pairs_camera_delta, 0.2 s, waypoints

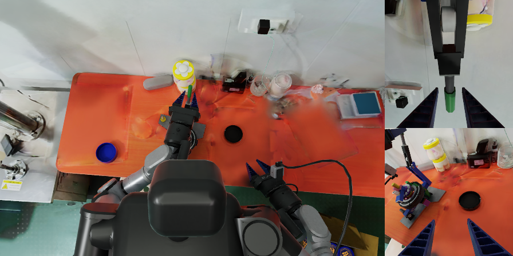R 242 140 1038, -43 -65 63, 90 -22 38, 50. L -12 -135 1037, 22 -86 47, -97 -22 5, 38. Camera 1244, 0 -31 -95

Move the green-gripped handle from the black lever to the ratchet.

R: position x=+0 y=+0 z=+1 rotation rx=+0.0 ry=+0.2 rz=+0.0 grip=+1 | L: position x=+0 y=+0 z=+0 rotation rx=-0.5 ry=+0.0 rz=+0.0 grip=-38
